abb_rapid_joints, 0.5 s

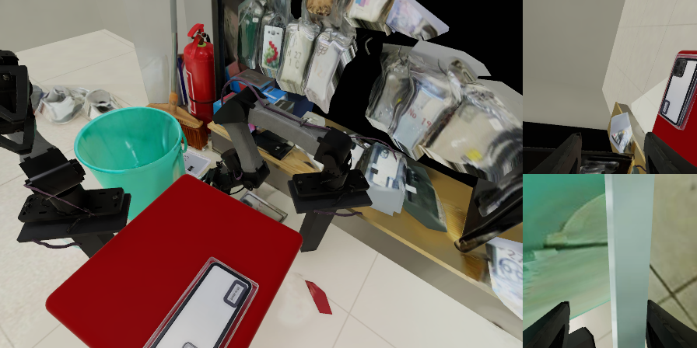R joints 48 176 58 82 -20 75, 227 34 78, 25 79 -56, -15 -54 -83, 49. L joints -143 8 46 -47 1 74, -125 219 640, -80 -58 -15, -5 32 -95, 40. Camera -415 2 861, 65 -18 -74, -18 -98 9
T_ROB_R: MoveAbsJ [48.4,176.0,57.7,82.1,-19.9,74.8], vmax, fine, tool0;
T_ROB_R: g_MoveTo 49.5;
T_ROB_L: MoveAbsJ [-142.8,8.1,45.8,-46.7,1.2,73.5], vmax, fine, tool0;
T_ROB_L: g_MoveTo 40.4;

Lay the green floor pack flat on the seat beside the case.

T_ROB_R: MoveAbsJ [48.8,175.7,60.5,75.2,-18.8,73.9], vmax, fine, tool0;
T_ROB_R: g_MoveTo 27.1;
T_ROB_L: g_MoveTo 40.2;
